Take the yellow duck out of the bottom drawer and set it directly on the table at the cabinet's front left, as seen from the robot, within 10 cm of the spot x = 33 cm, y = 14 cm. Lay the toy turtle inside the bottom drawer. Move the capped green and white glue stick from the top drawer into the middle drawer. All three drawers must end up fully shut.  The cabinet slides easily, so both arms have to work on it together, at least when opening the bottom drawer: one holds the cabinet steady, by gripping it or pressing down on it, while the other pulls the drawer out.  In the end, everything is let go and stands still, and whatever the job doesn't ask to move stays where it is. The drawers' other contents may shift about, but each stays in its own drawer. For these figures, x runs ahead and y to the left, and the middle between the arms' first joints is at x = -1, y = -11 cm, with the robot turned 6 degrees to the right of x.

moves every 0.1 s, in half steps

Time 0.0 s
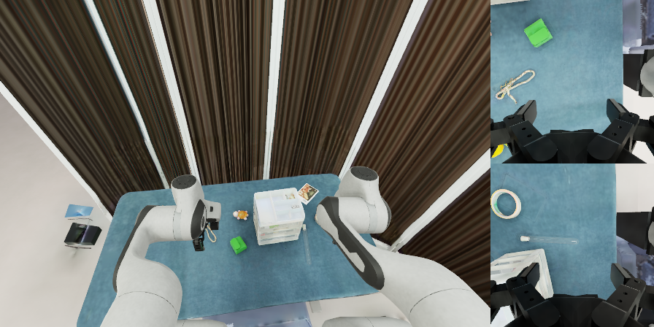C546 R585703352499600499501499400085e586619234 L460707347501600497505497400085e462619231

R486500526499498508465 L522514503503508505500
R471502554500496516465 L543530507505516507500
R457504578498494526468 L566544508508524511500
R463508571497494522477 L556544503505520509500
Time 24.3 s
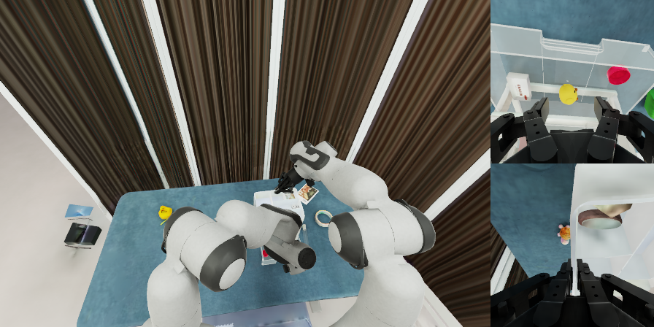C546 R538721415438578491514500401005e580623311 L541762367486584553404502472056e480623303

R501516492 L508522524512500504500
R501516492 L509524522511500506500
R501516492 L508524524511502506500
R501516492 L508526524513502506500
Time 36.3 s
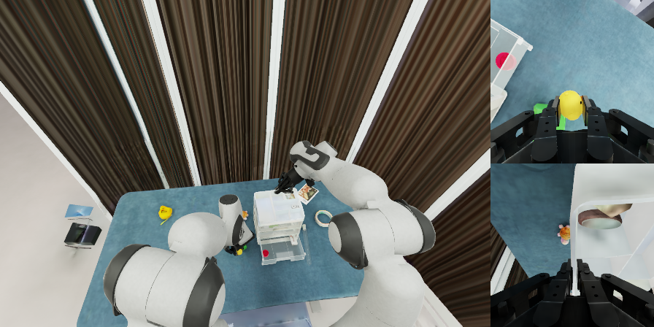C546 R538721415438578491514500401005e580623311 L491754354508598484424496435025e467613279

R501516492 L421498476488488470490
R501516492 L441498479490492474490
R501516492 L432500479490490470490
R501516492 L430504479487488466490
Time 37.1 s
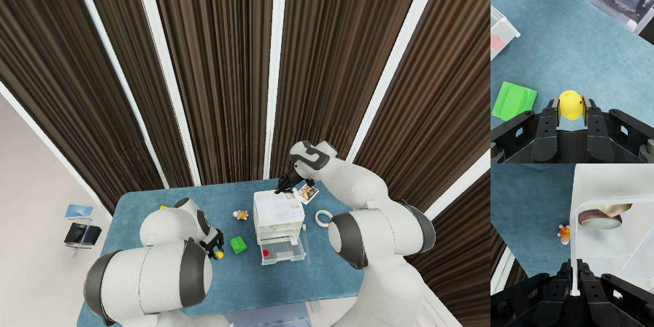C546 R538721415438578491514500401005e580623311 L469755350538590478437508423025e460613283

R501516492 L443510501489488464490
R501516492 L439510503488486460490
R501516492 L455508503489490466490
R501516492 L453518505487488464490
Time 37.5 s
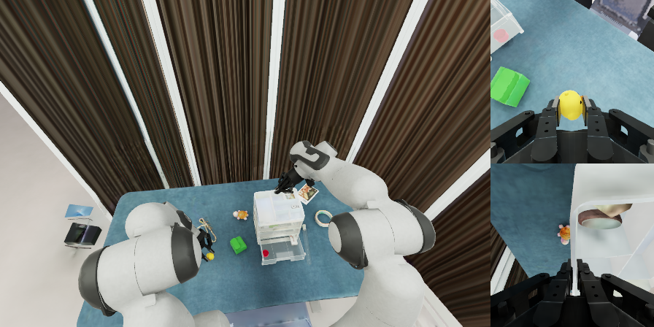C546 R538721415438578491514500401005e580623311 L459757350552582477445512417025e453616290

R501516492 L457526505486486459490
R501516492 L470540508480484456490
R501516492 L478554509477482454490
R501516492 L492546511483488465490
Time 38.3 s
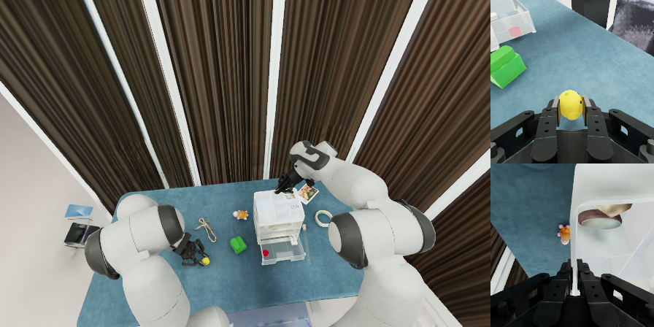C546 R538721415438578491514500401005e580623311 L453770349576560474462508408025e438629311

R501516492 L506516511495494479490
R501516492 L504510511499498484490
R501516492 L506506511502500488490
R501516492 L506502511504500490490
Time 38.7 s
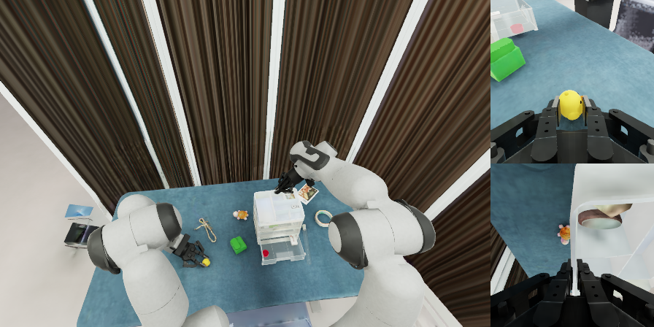C546 R538721415438578491514500401005e580623311 L453774349579556474465506407025e434634315

R501516492 L509502509504500490490
R501516492 L509504507504500490490
R501516492 L509506507505500491490
R501516492 L509502507505502491490
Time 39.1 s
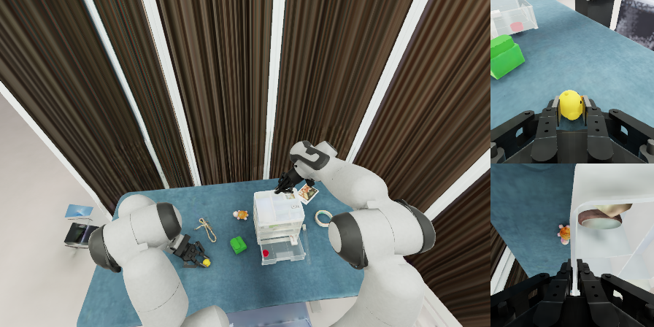C546 R538721415438578491514500401005e580623311 L453775349579555473465505407025e434635316

R501516492 L507498509505502493490
R501516492 L507496509505502493490
R501516492 L507496509505502493490
R501516492 L507496509505502493490
R501516492 L507496509505502493490
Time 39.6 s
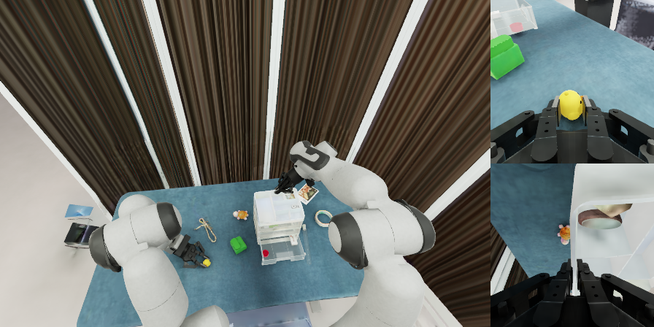C546 R538721415438578491514500401005e580623311 L453775349579555473464506407025e433636317

R501516492 L507496509505500493521
R501516492 L505496507503500494521
R501516492 L505496505503500496521
R501516492 L504496501500500498513
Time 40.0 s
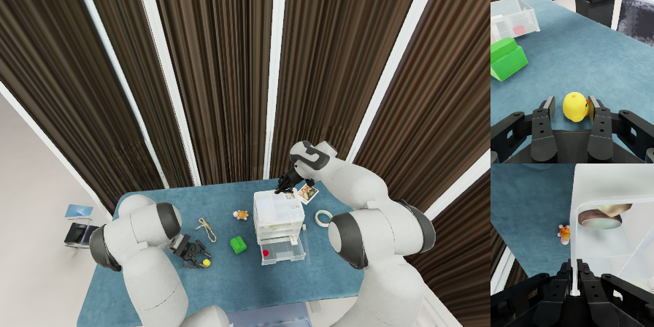C546 R538721415438578491514500401005e580623311 L454775351581553474464509407043e433636317

R501516492 L502496498500500500505
R501516492 L500496498
R501516492 L500496498
R501516492 L500496498
R501516492 L500496498
R501516492 L500496498
R501516492 L500496498
R501516492 L500496498
R501516492 L500496498
R501516492 L500496498
R501516492 L500496498
R501516492 L500496498
R501516492 L501498496
R501516492 L501498496
R501516492 L501498496
R501516492 L501500496
R501516492
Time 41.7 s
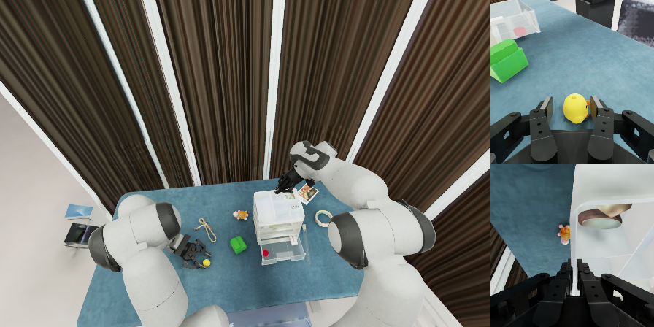C546 R538721415438578491514500401005e580623311 L454775350581553474464509407046e433636317

R501516492
R501516492
R501516492
R501516492
R501516492 L486488502500500500520
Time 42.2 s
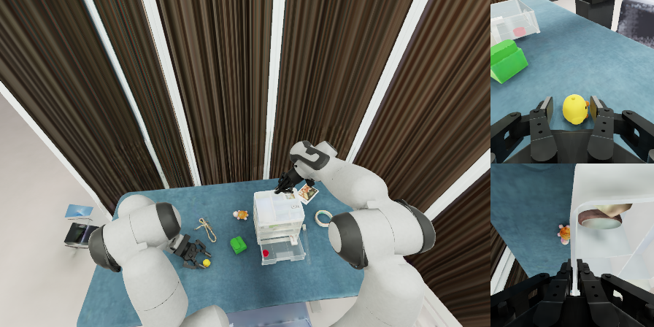C546 R538721415438578491514500401005e580623311 L454775350581553474464509407048e433636316

R501516492 L471476504500500500520
R501516492 L462446508500500500516
R501516492 L458420512498500500508
R501516492 L477410533498496512500
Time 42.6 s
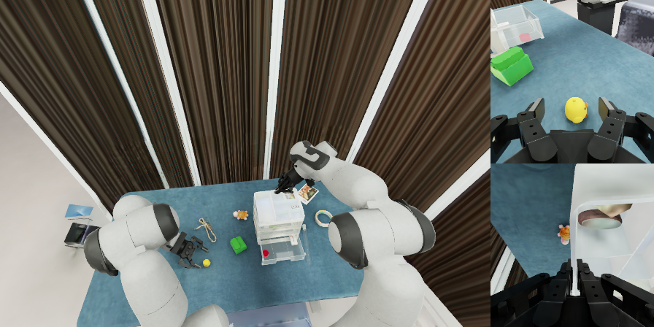C546 R538721415438578491514500401005e580623311 L451768352581553476466510406066e434633313

R501516492 L500412555501492522500
R501516492 L524426565501490533500
R501516492 L546442568500488536500
R501516492 L553462561501488535500
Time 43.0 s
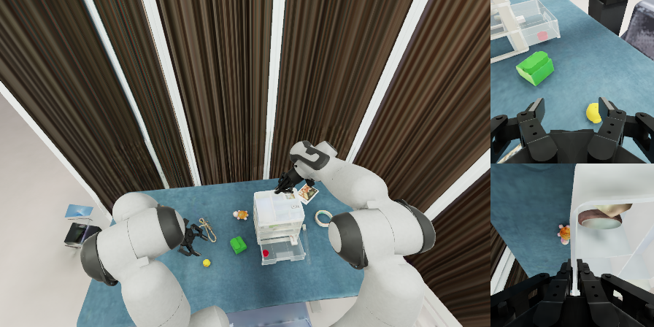C546 R538721415438578491514500401005e580623311 L452757362574564480470505405066e441625306

R501516492 L557476564503486533500
R501516492 L556486567503484531500
R501516492 L552492567504484529500
R501516492 L553498573504484527500
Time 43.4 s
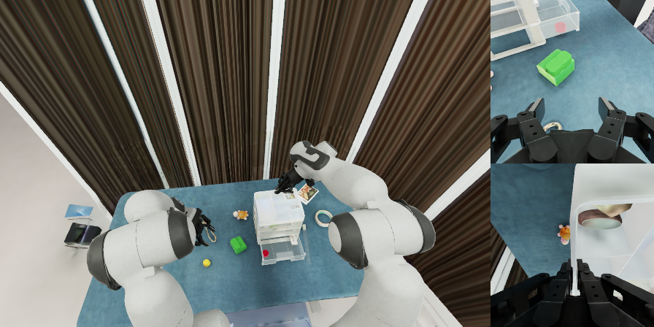C546 R538721415438578491514500401005e580623311 L460753371564575485475502403066e448621302

R501516492 L555504577504484527500
R501516492 L556508582504484525500
R501516492 L541508561503488517500
R501516492 L542508567503488517500
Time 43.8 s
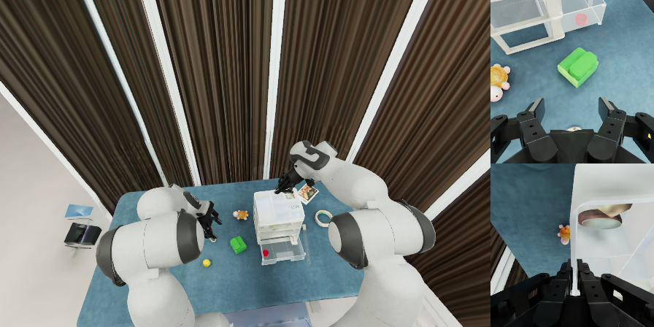C546 R538721415438578491514500401005e580623311 L468753380555583489481500402066e453620302

R501516492 L541508575503488519500
R501516492 L547510588503486523500
R501516492 L540512571501492516500
R501516492 L541518575501494518500
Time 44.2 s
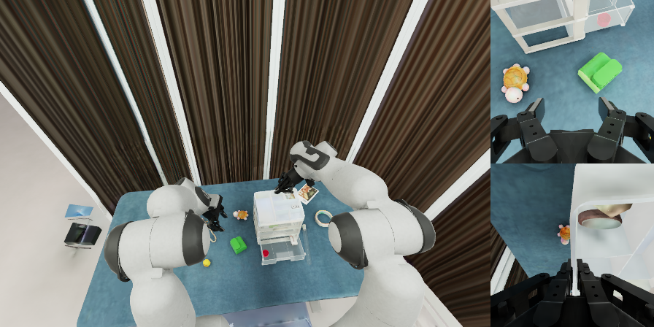C546 R538721415438578491514500401005e580623311 L475752389549587494487501401066e456620303

R501516492 L540524581501492522500
R501516492 L544528592500490526500
R501516492 L537526577499494520500
R501516492 L540526579501494518500
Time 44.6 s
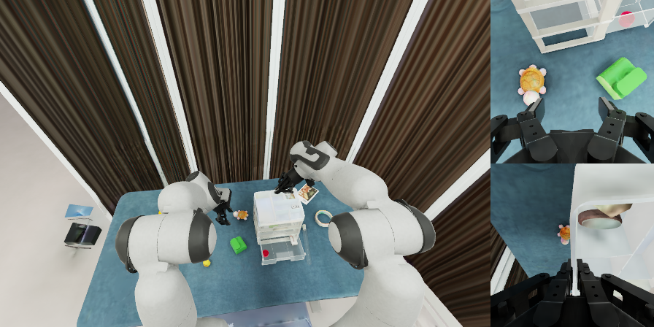C546 R538721415438578491514500401005e580623311 L481752398540592497492500400066e459622307

R501516492 L539528585501492520500
R501516492 L544528596500490524500
R501516492 L534526578501492520500
R501516492 L535540572501494518500
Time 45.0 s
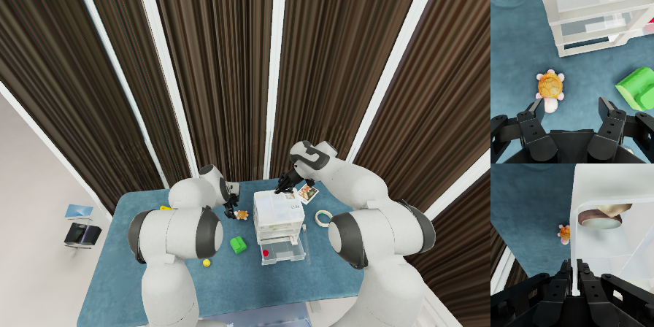C546 R538721415438578491514500401005e580623311 L488753407532595499496500400066e463625311

R501516492 L528552565501494516500
R501516492 L523558560501496516500
R501516492 L518554553500496512500
R501516492 L514554543500498510500
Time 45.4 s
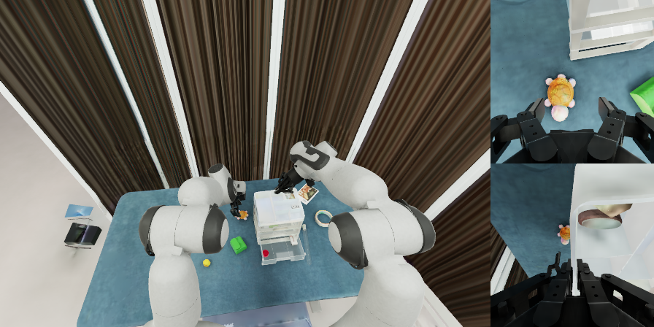C546 R538721415438578491514500401005e580623311 L492758412527596499499500400066e465629316

R501516492 L507552535501500506500
R501516492 L502550529501500506500
R501516492 L500546524
R501516492 L502542525
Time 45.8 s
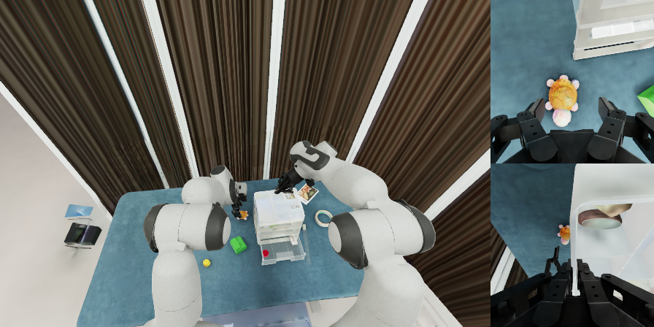C546 R538721415438578491514500401005e580623311 L493762413526597499499499400066e466631319

R501516492 L505540523
R501516492 L506538523
R501516492 L506538523
R501516492 L505532523
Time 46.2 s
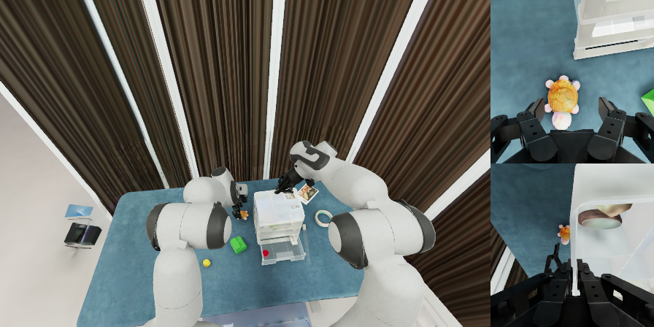C546 R538721415438578491514500401005e580623311 L493765413526597499499499400066e467633320

R501516492 L503528523
R501516492 L503524523
R501516492 L503522523
R501516492 L501520518
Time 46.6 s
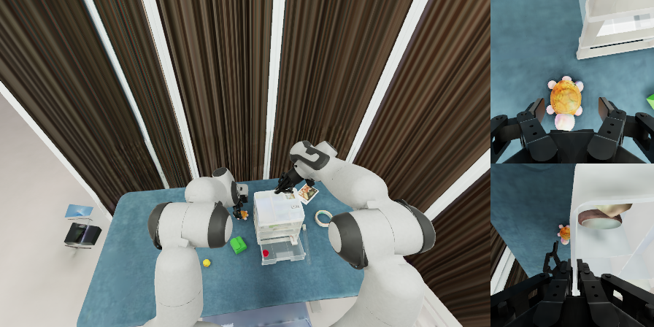C546 R538721415438578491514500401005e580623311 L494766414525597499499500400066e467634322

R501516492 L500514512
R501516492 L499508508
R501516492 L497502504
R501516492 L498496500
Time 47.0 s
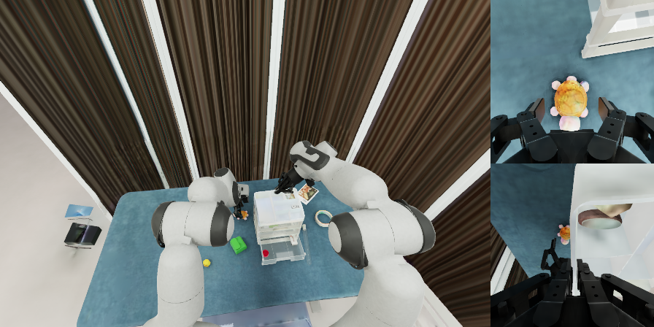C546 R538721415438578491514500401005e580623311 L494768416524597500499500400066e468636324

R501516492 L498494498
R501516492 L499496496
R501516492 L499496494
R501516492 L499496494
R501516492 L499496494
R501516492 L499496494
R501516492 L499496494
R501516492 L499496494
R501516492 L499496494
R501516492 L499496494
R501516492 L499496494
R501516492 L499496494
R501516492 L499498496
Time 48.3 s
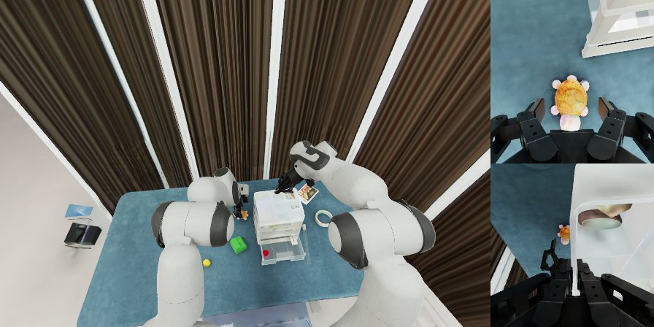C546 R538721415438578491514500401005e580623311 L493768416524597500499500400066e468636323

R501516492
R501516492
R501516492
R501516492
R501516492
R501516492 L501512504500506500500
R501516492 L503524507500512500500
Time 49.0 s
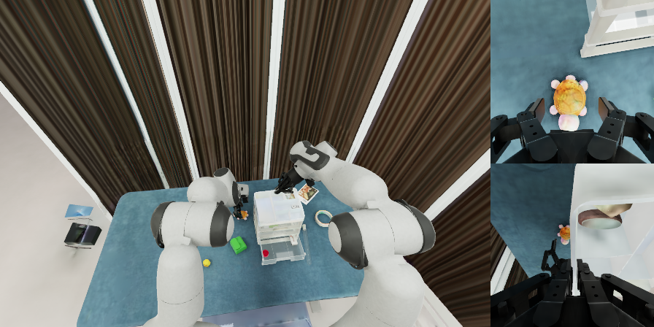C546 R538721415438578491514500401005e580623311 L493768415524597500499500400066e468636323

R501516492 L505534507500512500500
R501516492 L507544507500510498500
R501516492 L511550510500508498500
R501516492 L514552514502508498500
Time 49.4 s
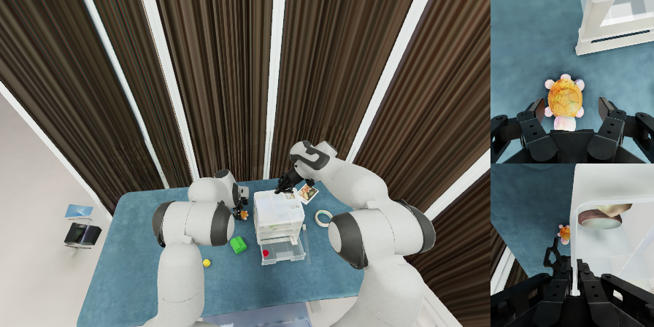C546 R538721415438578491514500401005e580623311 L493771414523597498496499400066e468637324

R501516492 L513540518502506498500
R501516492 L513530522505506497500
R501516492 L510520524505506497500
R501516492 L510516526505504497500
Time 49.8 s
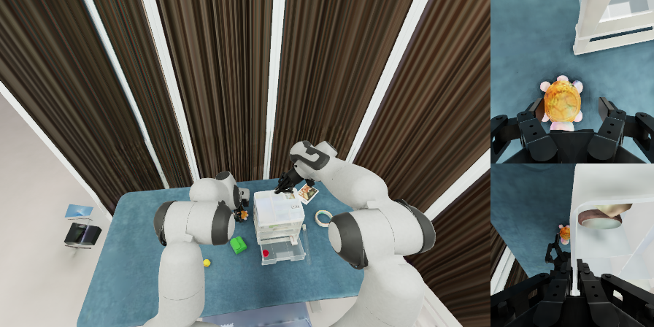C546 R538721415438578491514500401005e580623311 L494774413523597497496498400066e468638326

R501516492 L508514526505504497500
R501516492 L508516526505504497500
R501516492 L507516521505504497460
R501516492 L506514515502502498460
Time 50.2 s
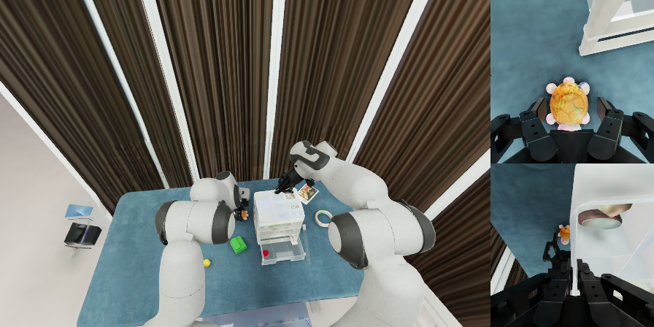C546 R538721415438578491514500401005e580623311 L494775416523597498494500400057e468640327

R501516492 L503508509500500498460
R501516492 L503502505500500498460
R501516492 L502496500500500500460
R501516492 L502494498500500500464
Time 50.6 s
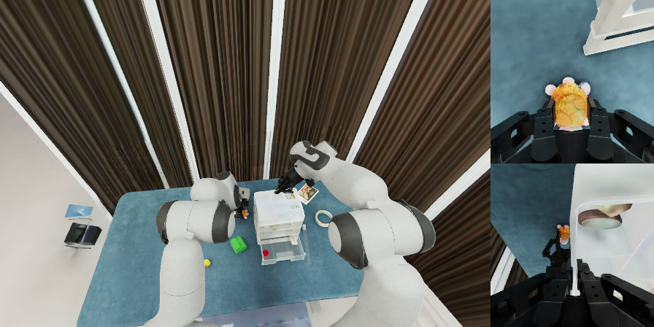C546 R538721415438578491514500401005e580623311 L495776417524597499493500400034e468641328

R501516492 L501496496500500500466
R501516492 L501496496500500500466
R501516492 L501496496500500500466
R501516492 L501496496
R501516492 L501496496
R501516492 L501496496
R501516492 L501496496
R501516492 L490458496
R501516492 L480420497
